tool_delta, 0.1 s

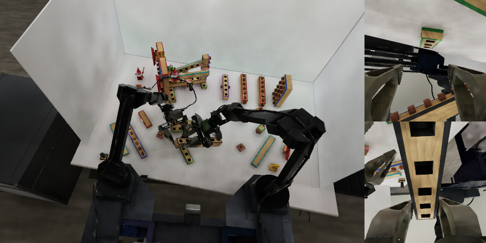R 14 824 377, -76 57 -31, 28 -14 -95, 32. L 0 934 435, 40 44 -80, 86 12 49, 61. Camera 996, 1 87 50, 100 -1 0

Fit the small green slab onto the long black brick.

R507507504500508496468 L510506501500503506501
